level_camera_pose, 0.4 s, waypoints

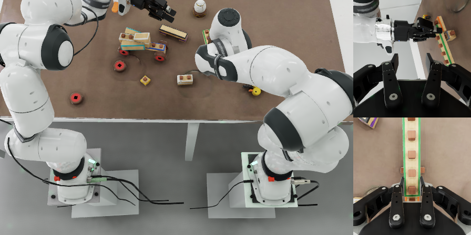R 150 1092 709, -4 97 24, 99 0 17, 32. L -18 946 788, 88 24 -42, -15 96 23, 51. Camera 1153, 0 93 36, 100 0 0
R537773427496597524599500517032 L495737447588524458485596523051

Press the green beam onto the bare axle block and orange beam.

R538773428496597525599500516000
